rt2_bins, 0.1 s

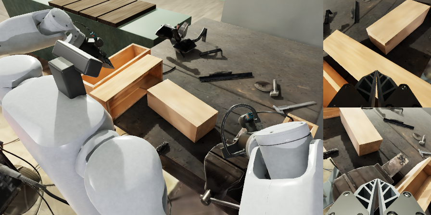R 317 -274 232, 56 40 -73, 76 -60 25, 0. L 346 310 201, 53 -40 -75, -73 -67 -16, 0. Camera -103 -355 706, 55 48 -68, 66 -76 0

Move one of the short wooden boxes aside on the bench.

0 130 132 127 126 128 132 255 131 126 127 130 129 126 255
